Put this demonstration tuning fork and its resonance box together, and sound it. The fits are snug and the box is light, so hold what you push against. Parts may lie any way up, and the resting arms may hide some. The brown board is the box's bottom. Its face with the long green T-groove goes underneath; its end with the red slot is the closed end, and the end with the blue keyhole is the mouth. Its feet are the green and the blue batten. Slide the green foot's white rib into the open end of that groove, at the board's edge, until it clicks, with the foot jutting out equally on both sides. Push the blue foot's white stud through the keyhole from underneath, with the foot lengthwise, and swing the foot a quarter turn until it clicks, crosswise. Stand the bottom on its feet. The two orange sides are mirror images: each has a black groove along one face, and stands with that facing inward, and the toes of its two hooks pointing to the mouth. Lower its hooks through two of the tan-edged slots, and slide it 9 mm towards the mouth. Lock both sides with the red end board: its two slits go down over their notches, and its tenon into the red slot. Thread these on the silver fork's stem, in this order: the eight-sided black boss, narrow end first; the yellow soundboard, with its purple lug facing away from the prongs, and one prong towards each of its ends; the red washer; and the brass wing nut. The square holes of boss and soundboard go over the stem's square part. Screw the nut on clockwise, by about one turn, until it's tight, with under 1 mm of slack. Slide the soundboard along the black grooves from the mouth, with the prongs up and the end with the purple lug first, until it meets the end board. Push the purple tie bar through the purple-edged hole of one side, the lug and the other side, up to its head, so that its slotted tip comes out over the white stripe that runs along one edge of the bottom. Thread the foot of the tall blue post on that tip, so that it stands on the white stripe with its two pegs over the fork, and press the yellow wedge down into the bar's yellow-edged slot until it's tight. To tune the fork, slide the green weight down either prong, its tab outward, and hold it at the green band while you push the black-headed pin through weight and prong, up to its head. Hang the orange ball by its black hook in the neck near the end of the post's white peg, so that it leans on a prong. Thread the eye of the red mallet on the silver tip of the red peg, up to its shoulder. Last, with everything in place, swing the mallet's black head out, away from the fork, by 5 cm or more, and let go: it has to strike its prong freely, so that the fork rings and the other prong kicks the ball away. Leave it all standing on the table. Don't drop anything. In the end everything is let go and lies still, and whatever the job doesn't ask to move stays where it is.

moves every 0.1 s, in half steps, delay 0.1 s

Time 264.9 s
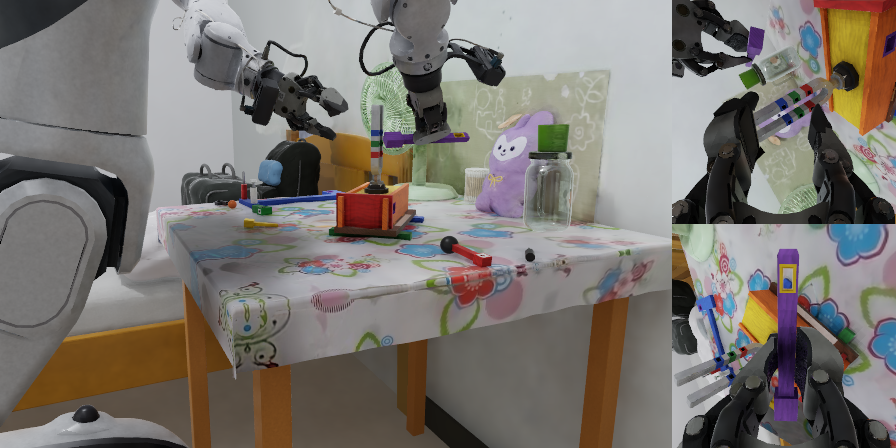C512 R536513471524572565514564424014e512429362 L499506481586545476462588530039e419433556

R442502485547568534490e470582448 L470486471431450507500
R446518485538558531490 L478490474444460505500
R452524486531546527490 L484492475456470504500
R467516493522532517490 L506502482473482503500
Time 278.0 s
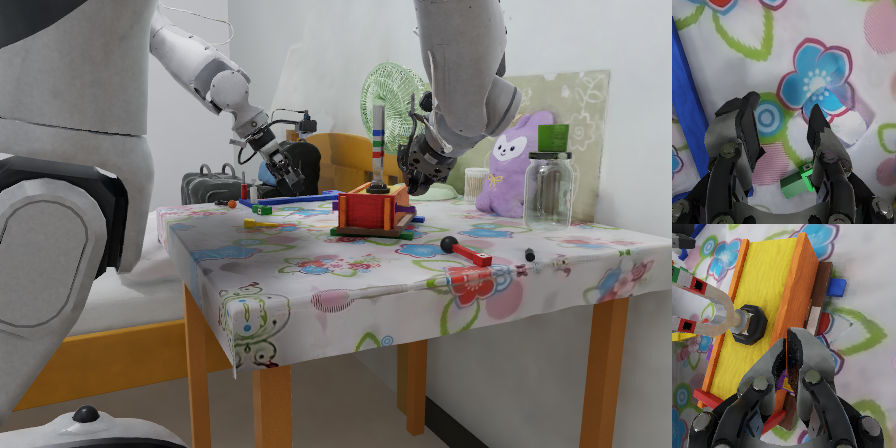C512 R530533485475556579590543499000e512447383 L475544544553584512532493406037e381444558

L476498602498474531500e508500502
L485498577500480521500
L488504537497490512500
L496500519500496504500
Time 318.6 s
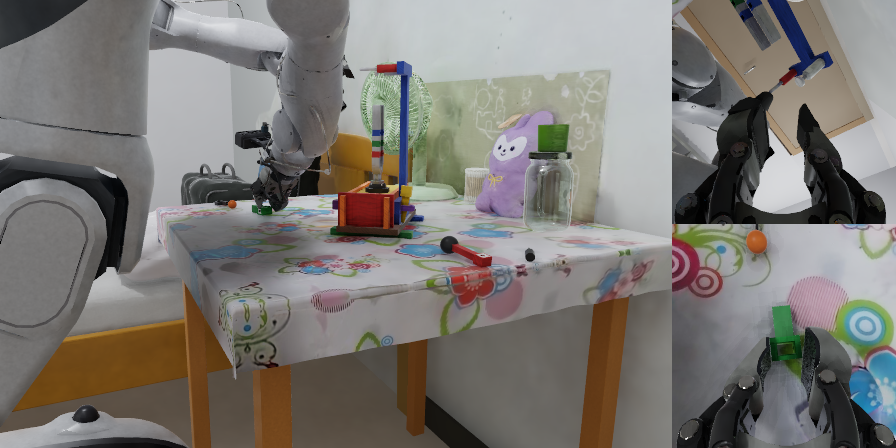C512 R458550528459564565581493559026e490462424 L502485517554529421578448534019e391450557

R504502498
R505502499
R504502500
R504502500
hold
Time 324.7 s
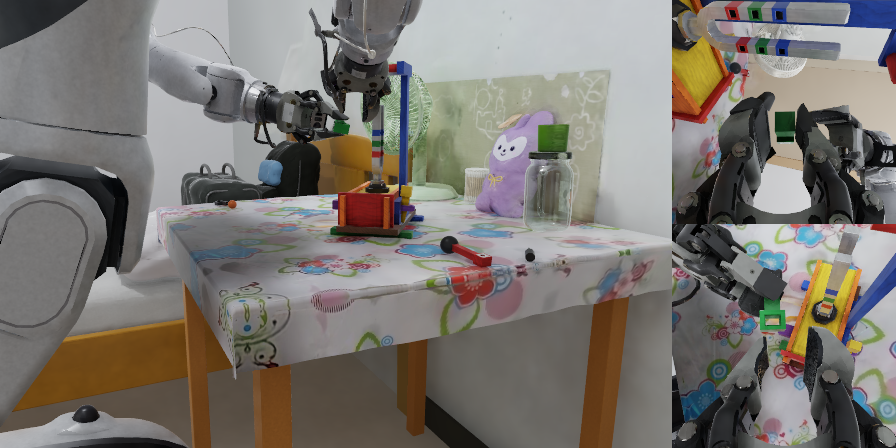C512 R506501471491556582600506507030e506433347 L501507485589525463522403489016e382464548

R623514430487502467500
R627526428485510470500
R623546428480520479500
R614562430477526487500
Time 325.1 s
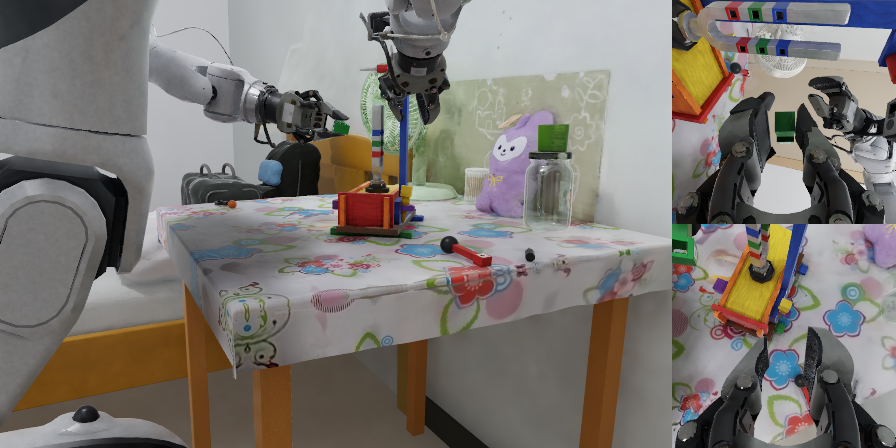C512 R529505457505565576599485506029e503430341 L501507485589525463522403489016e381464548

R604578436474530497500
R595592439469532505500
R587600446466530515500
R585602450466528519500
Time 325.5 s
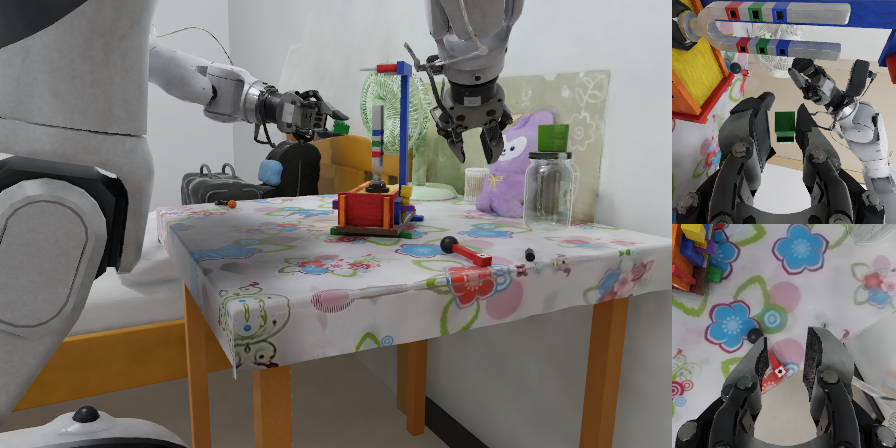C512 R548519445520576562598483489029e505431344 L501507485589525463522403489016e381464548

R573594457468524523500
R563586463472522525500
R548562477480514519500
R533544487486508513500
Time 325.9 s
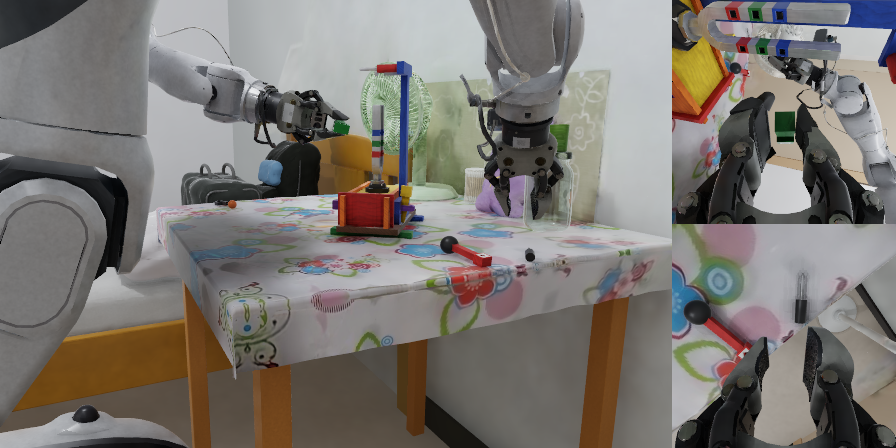C512 R564539434513592538596497472029e512436361 L501507485589525463522403489016e381464548

R516522496492504507500
R506508501
hold
hold
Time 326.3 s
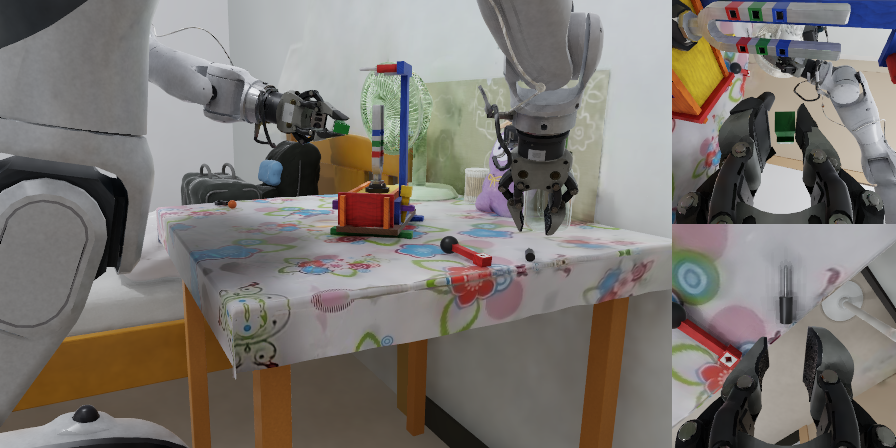C512 R568543433510594533595500470029e513440368 L501507485589525463522403489016e381464548

hold
R501514505
R502530508
R501546514
R502554517
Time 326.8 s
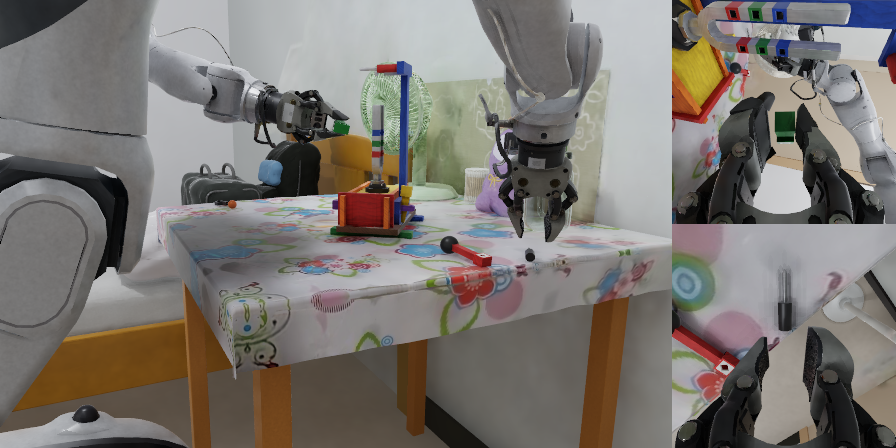C512 R568547434510594533595500470029e513442370 L501507485589525463522403489016e381464548

R499540513
R499522509
R502508504500500500476
R502502501500500500476
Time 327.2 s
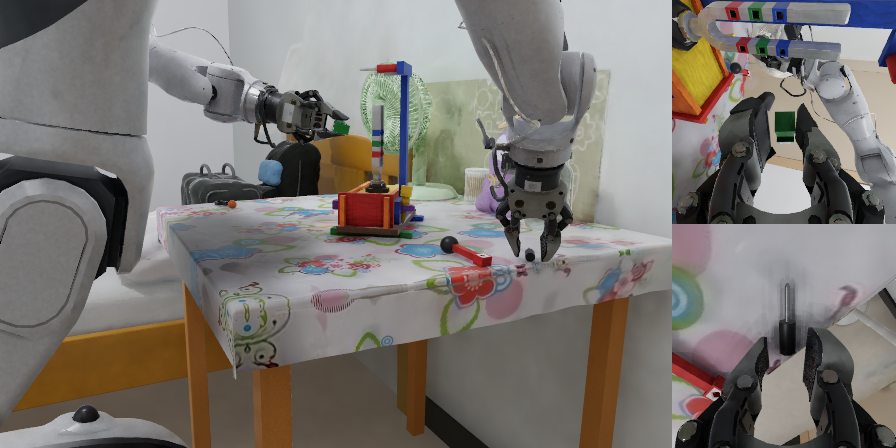C512 R568554436510594532595500470024e512447375 L501507485589525463522403489016e381464548

R502500501501500498487
R501500503501500498494
R500500500500500500494
R501500498500500500494
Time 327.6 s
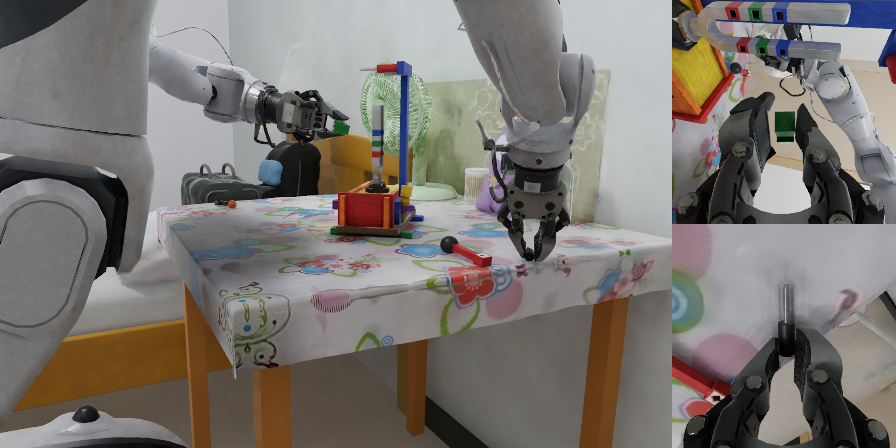C512 R568554437510594533595500470012e512447376 L501507485589525463522403489016e381464548

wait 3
R501486498 L497494510499504497490
R501472498 L493486519498508496490
R497446498504502500490 L494468550495516493490
R488430497508502502490 L495446569494522487490
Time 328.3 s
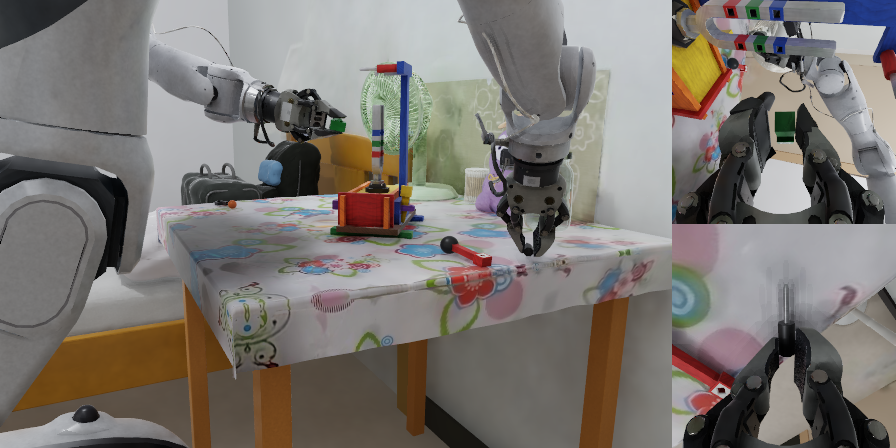C512 R568552436510594532595500470012e513445374 L500507486588523460521403490016e381463549

R466422494519502507490 L537444579493528484490
R450422494528502512490 L573444570489534482490
R426416501540506519490 L599454553492526482490
R410406515551510523490 L607470532495520485490
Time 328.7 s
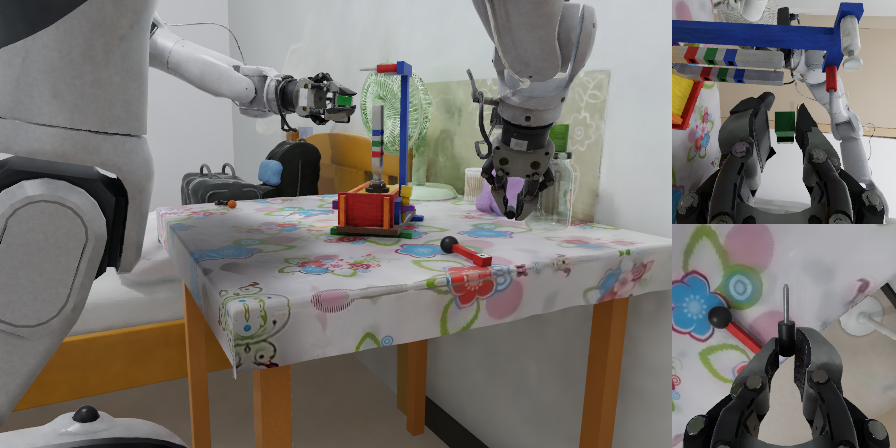C512 R560538436505590544595509470012e512438361 L505496497578511439510401495016e385458553

R400410532559518530490 L581488512494514490490e584542467
R400420549561524535490 L557498510497506494490e558530471
R397434563559530539490 L527512506
R398442573555534541490 L510514503
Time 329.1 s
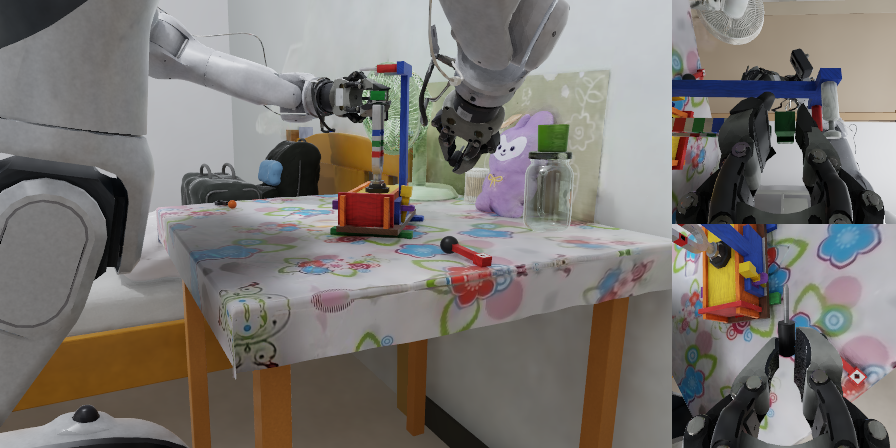C512 R539518447497560580584545469012e503437342 L521494501571503430502400499016e401466547

R395446578548538544490 L503510502
R396448581544542544490
R395450582538544543490
R394454584532546544490
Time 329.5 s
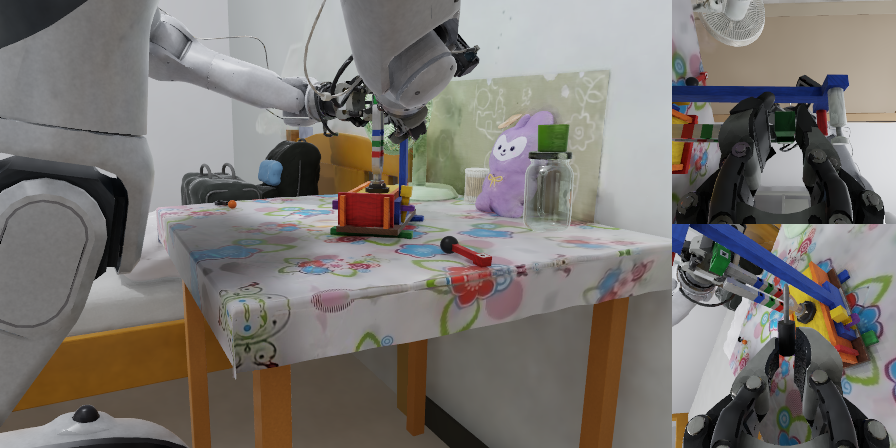C512 R523507461510532594559574469012e499442338 L522496502572502430502400499016e403467546

R397460591526544543490
R401468595523542541490
R413482607517540538490
R420494615513536538490
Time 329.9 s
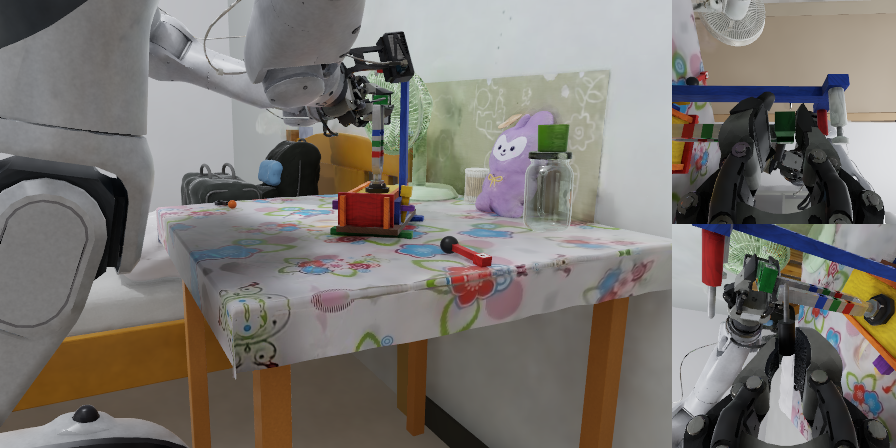C512 R508499477538520590523592470012e502455350 L522496502572502430502400498016e403467546

R441506609509530528490
R456514600506524522490
R476516569503516515490
R483508546504508509490
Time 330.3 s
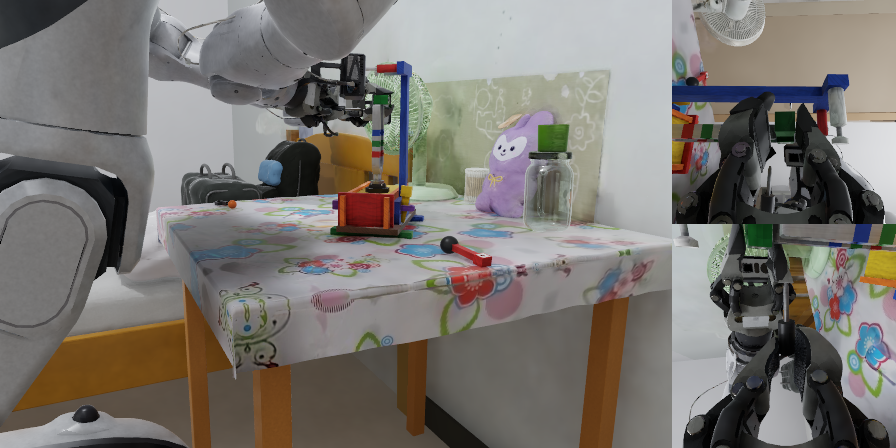C512 R497501498555525579495596473012e498473378 L522496502572502430502400498016e403467546

R495504520
R496502507
hold
hold
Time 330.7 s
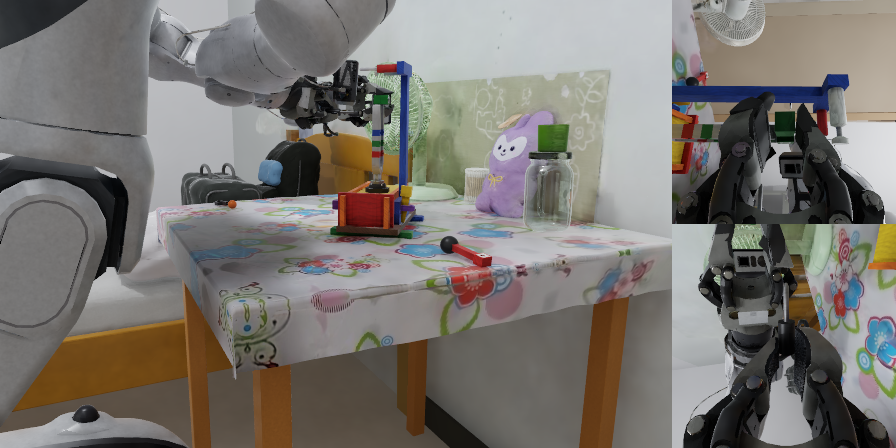C512 R495502502557526578492596474012e496476383 L522496502571502430502400498016e403467546

hold
L498500499
L498500499
L498504499
L497506501
L497510501
L498510499
L498510499
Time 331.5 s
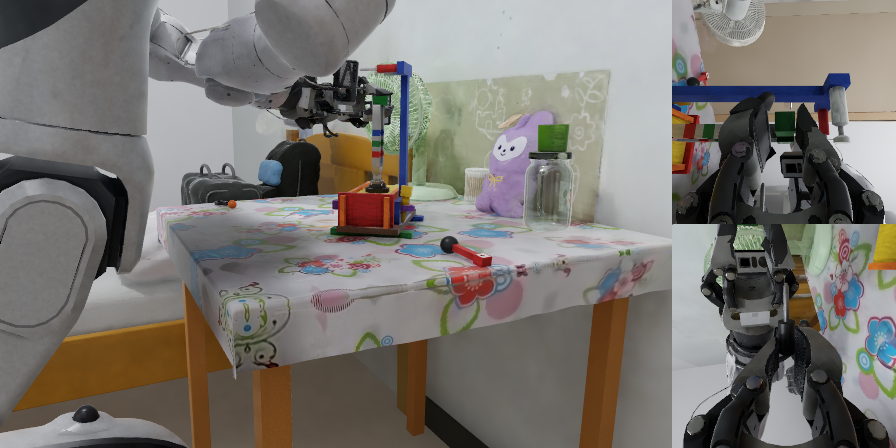C512 R496502502557526578492596474012e496476383 L522496502572502430501400498016e403467546

L498510499
L497510501
L497510501
L497510501
L497510501
L497510501
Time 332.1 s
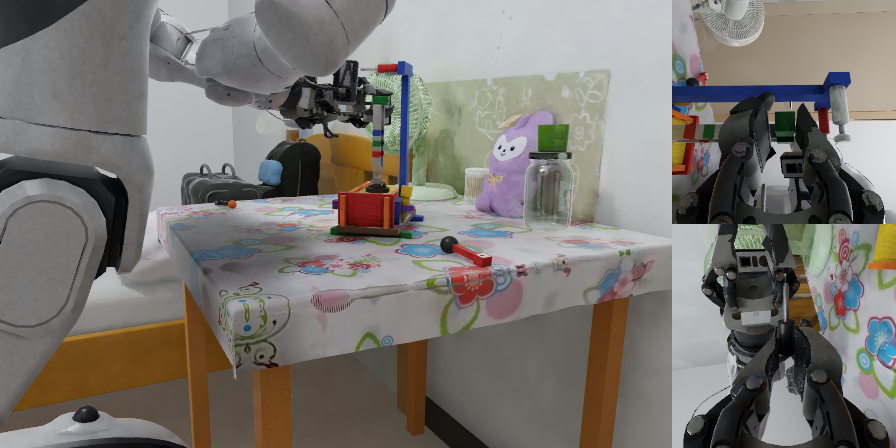C512 R495502502557526578492596474012e496476383 L522496502571502430501400498016e403467546

L498508499
hold
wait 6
R500504500 L500502500
R500510500 L500508500
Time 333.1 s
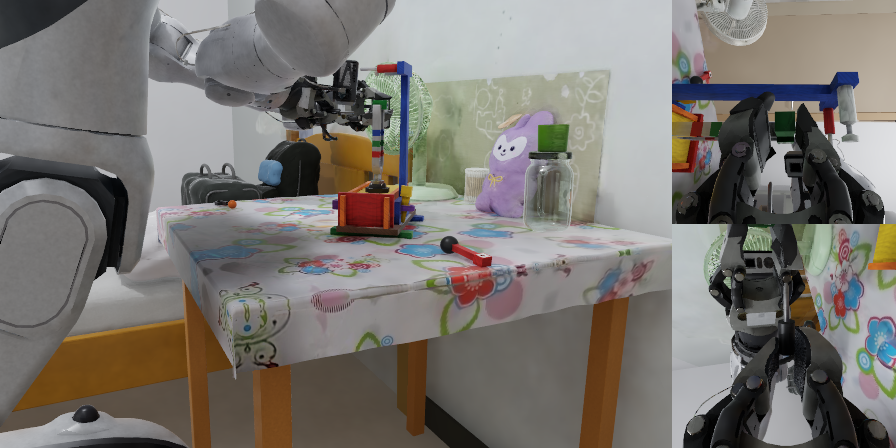C512 R496502502557526578492596475012e496476383 L522498502571503430502400498016e403468545

R498522499 L500522500
R497532501 L499534502
R497536501 L499540502
R497536501 L499540502
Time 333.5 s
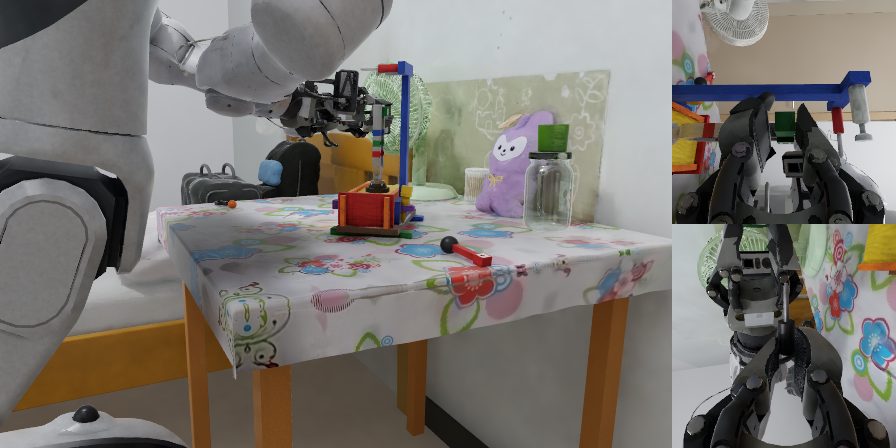C512 R496507502557526578491596475012e495477383 L522502502571502430501400498016e405469544

R498536499 L498540499
R498536499 L497540501
R508528498 L497538501
R517520494 L499538502
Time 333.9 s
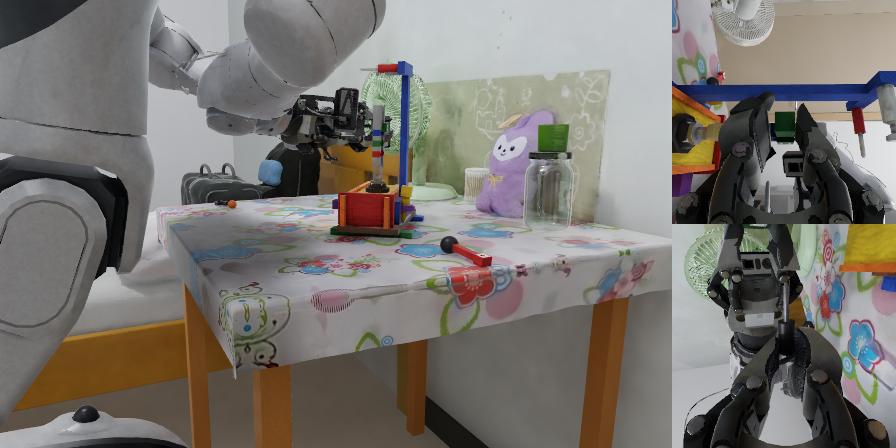C512 R496514502557526578491596475012e493479383 L522509502572502430501400498016e407471541

R528510491 L500532500
R535504488 L500528500
R530498492 L498516499
R522498494 L497508501
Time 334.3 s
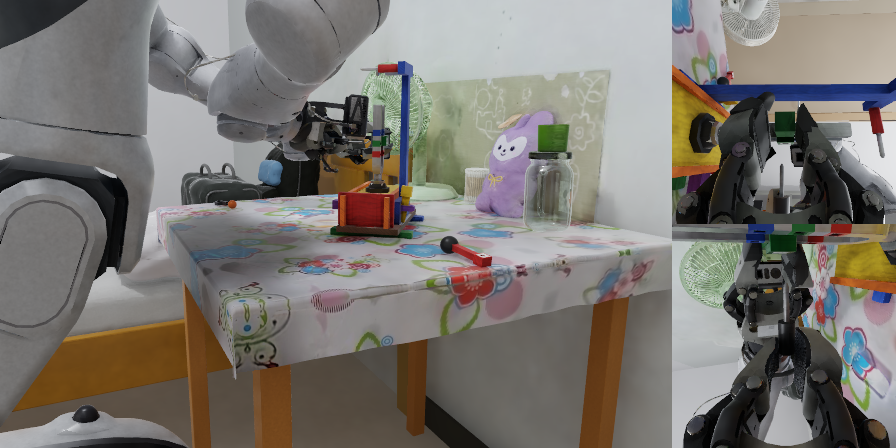C512 R500516501557526578491596474012e494478381 L522514502572502430502400498016e409473538

R511498497
R508498498
R504498500
R504498500
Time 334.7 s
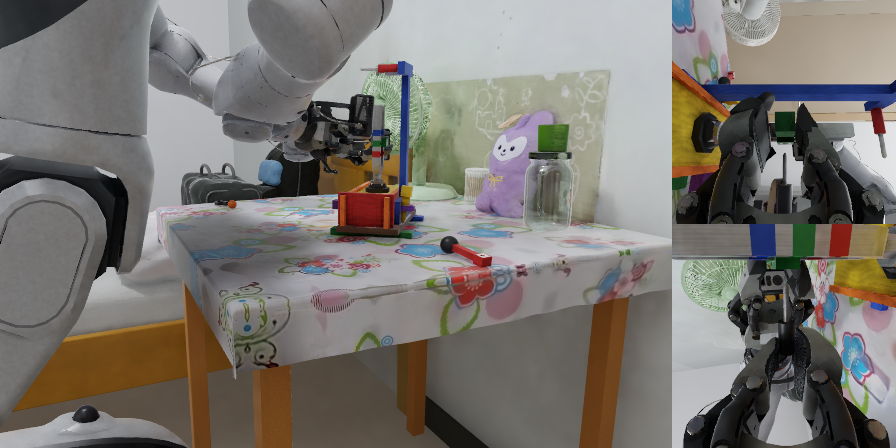C512 R502516500557526578491596474012e495477380 L522515502572502430502400498016e409473538

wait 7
R502500501
R503502502501498503490
R504502500
R507500500499498502490
R507500500
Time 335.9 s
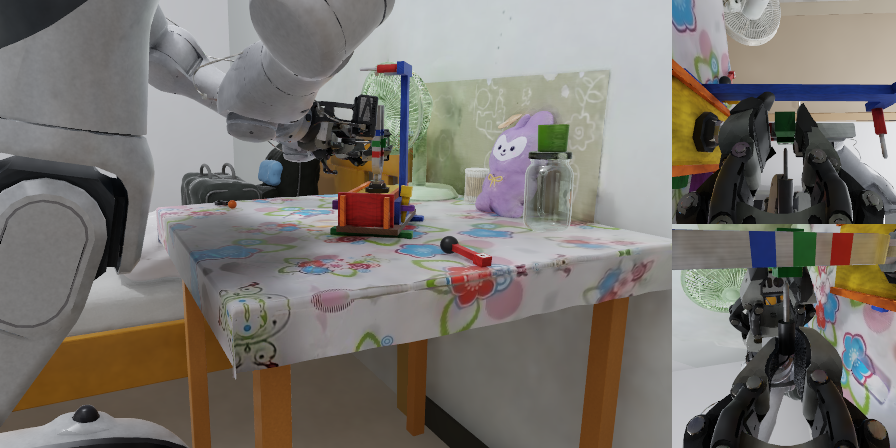C512 R503516500556526579490596474012e495477380 L522515502572502430502400498016e409473538

R507498500
R505500499
R506500497
R506498497
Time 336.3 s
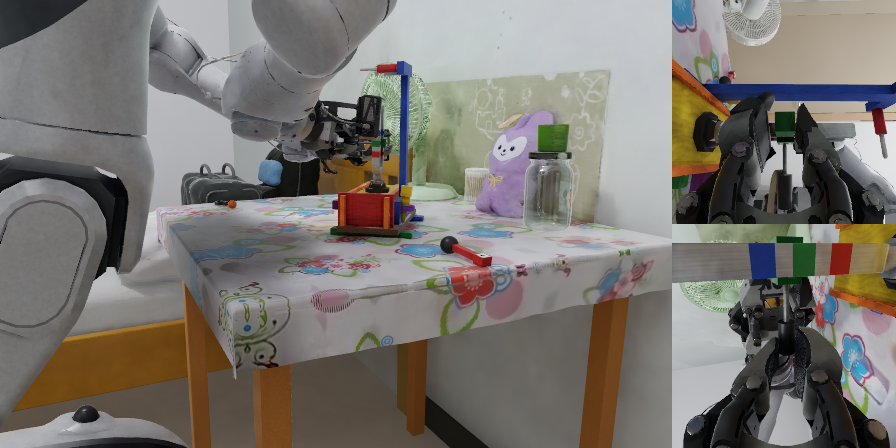C512 R504516500555527579490596474012e496476379 L522515502572502430502400498016e409473538

R509498496
R508498498
R507498500
R507498500
